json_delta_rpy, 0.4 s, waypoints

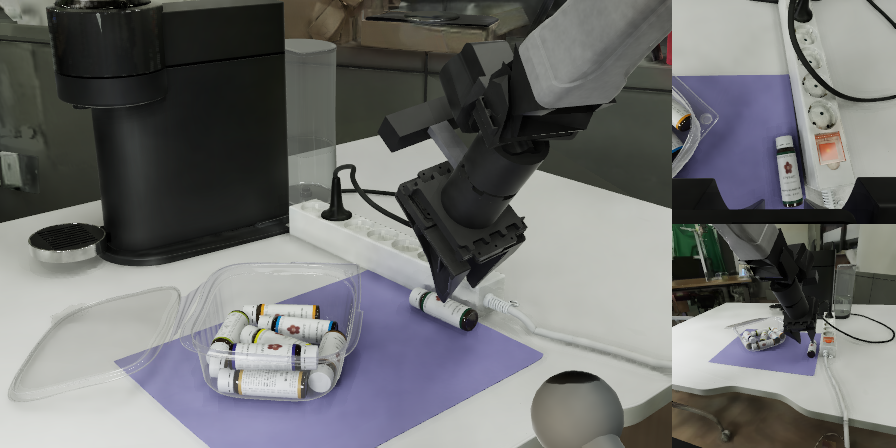R 490 -163 58, 61 -16 -78, -7 -99 14, 37. Camera -28 394 421, 74 -57 -37, -61 -79 0

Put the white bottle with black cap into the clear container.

{"arm": {"position": {"x": 1.9, "y": -0.3, "z": 1.8}, "rotation": {"roll": 0.1, "pitch": -0.2, "yaw": -0.3}, "grip": 0.49}}
